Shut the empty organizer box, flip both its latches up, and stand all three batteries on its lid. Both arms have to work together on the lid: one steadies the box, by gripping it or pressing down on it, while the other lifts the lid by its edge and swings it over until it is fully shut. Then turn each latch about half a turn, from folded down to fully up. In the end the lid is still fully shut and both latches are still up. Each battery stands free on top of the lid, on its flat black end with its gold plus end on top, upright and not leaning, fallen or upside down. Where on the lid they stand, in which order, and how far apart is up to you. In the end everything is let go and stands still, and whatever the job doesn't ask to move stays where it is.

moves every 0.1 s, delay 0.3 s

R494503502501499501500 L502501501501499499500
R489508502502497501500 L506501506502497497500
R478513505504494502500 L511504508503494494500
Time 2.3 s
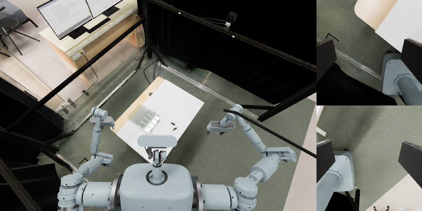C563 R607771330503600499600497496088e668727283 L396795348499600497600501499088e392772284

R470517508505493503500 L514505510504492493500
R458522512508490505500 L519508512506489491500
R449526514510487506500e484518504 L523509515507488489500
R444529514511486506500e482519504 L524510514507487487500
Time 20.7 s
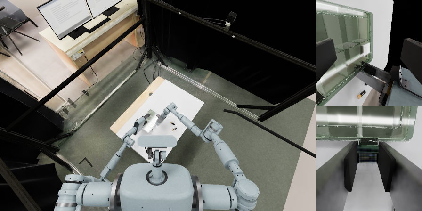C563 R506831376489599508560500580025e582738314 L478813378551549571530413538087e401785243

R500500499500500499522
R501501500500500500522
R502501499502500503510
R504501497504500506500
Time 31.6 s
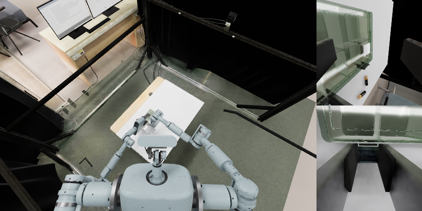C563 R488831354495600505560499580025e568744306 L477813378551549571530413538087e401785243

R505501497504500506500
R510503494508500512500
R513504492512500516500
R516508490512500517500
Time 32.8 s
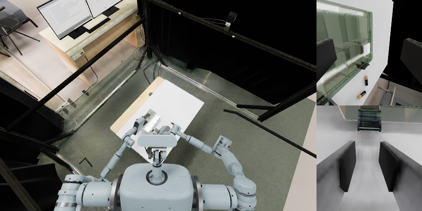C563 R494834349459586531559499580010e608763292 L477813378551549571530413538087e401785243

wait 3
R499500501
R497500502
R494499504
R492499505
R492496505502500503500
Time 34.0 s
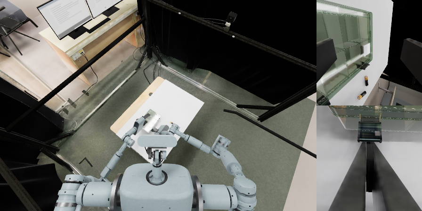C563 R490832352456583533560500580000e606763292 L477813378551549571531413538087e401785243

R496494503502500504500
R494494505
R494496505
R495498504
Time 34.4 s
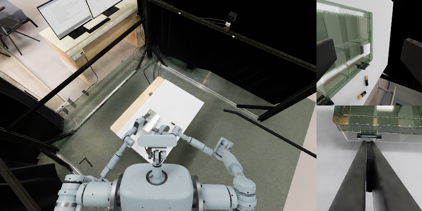C563 R488829353448576539559500580000e610764290 L477813378551549571531413538087e401785243

R496499503
R500499500
R503499498
R508499495
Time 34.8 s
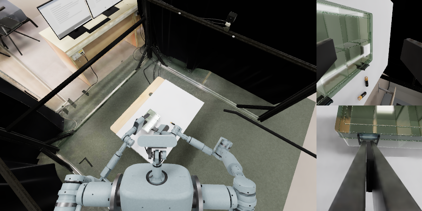C563 R487828354448576538560500580000e609764290 L476813379550549571531413538087e401785243

R512499491501500501500
R516497494502500502500
R518495497502500502500
R520488506503500504540
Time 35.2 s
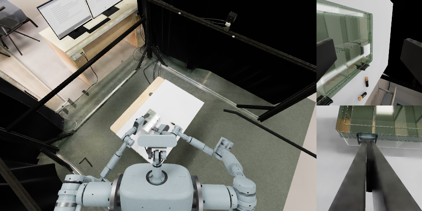C563 R489827353447575539559500580000e612764289 L476813379550549571531413537087e401785243

R520481513504500506540
R516485514503501504533
R511489510502501503512
R506495505
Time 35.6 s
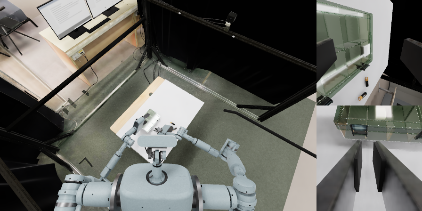C563 R496822354443570542559500581035e621763287 L476813379550549571531413537087e401785243

R502499502
hold
hold
R505499500502497495486 L501500500
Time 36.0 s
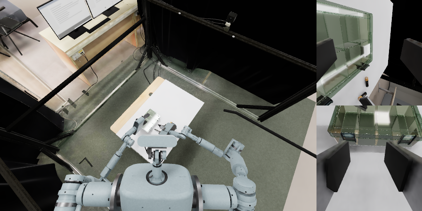C563 R499819356441567544560500580046e626762286 L476813379550549571531413537087e401785243

R509497500503495490486 L501498501
R518494501505492481494 L502495502
R525491501507488473500 L503493503
R531489503508482467500 L503490504
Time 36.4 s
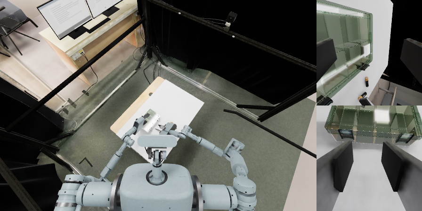C563 R502819357445571543557494582035e625759290 L476813379550549571531413538087e402785243

R536491503507479462500 L503487505
R536494503503478461500 L497487505500500500500
R534499503500477461500 L490489504499500500500
R531506503495476462500 L477491502498499500500
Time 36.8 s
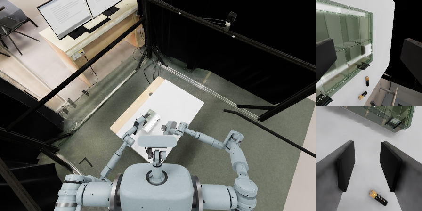C563 R516817356475588541525465590033e620748304 L477811379550550570532414539087e401785245

R528512501491475463500 L467493501
R521514501491479468500 L459496500498499501500
R516516501490482473500 L455497499497499502500
R509513500492487481500 L454496500
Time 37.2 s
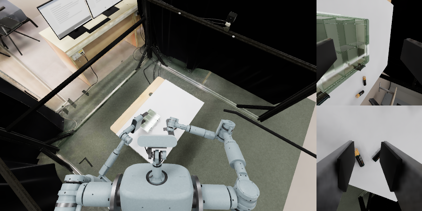C563 R531820356516594531471474592033e604736316 L470807380550552569531414541087e395784247

R504509500495493488500 L454496500498500501500
R501504500497497494500 L459497499497499501500
L465496500
L476498500
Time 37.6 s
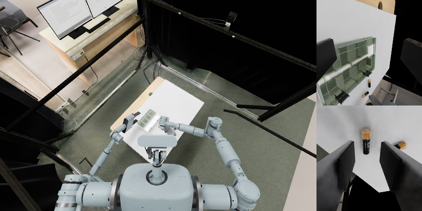C563 R536826356538589525448498586033e590733318 L451807379549556567533417545087e381782248

L484499500499500501500
L492499500
L498498500
hold
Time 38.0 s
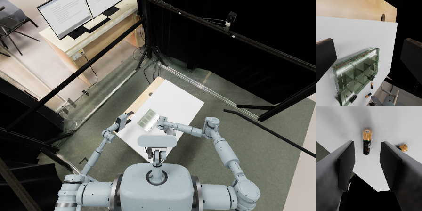C563 R536826356539589525448499586033e587733318 L440806380547558567533418547087e371779248

hold
hold
hold
R501503500
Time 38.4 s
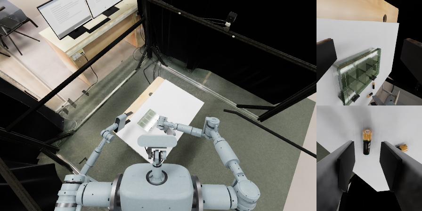C563 R536826356539589525448499586033e587733318 L439806379547558566534419547087e370779248

R503506501500501500500
R505511502500503500500
R506516502500503500500
R504516502
R503514501
R502510501
R502508500
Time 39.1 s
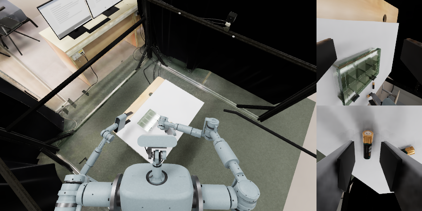C563 R538832358540589523451499587033e587735317 L439806379547558566534419547087e370779248

R501505500
R501503500
R500502500500501500474
R500501500501501500474
